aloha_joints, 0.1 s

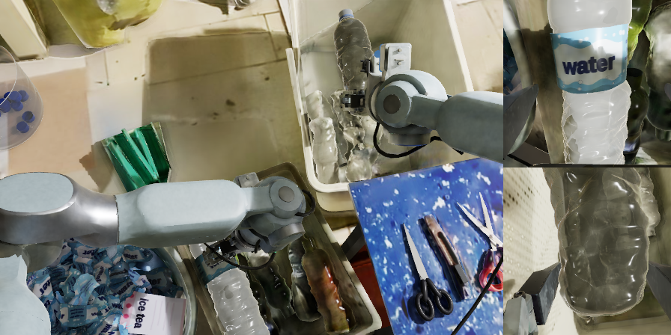R joints -139 -35 79 101 132 -12 41, 572 -309 335, 51 -7 -86, -12 -99 1, 70. L joints -1 -83 76 -84 -156 -9 -87, 319 -3 172, -5 30 -95, 24 -92 -30, 101. Camera 108 -23 1185, 38 -5 -93, -12 -99 0
[-0.019, -1.442, 1.320, -1.460, -2.717, -0.164, -1.523, 1.00, -2.428, -0.605, 1.383, 1.761, 2.312, -0.214, 0.724, 0.69]

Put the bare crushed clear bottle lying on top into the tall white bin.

[-0.013, -1.467, 1.332, -1.411, -2.719, -0.159, -1.530, 1.00, -2.457, -0.618, 1.377, 1.736, 2.297, -0.195, 0.703, 0.45]
